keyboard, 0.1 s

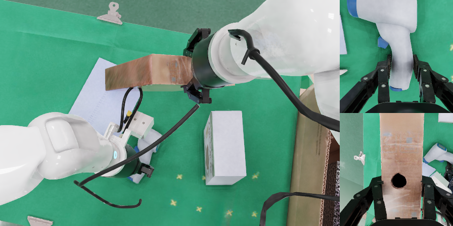R 32 607 272, -22 93 31, 2 32 -95, 47. L -72 875 139, 19 98 9, 89 -13 -43, 35. Camera 895, 0 95 30, 100 0 0

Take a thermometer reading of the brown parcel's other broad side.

R> x47 L> r1 x35
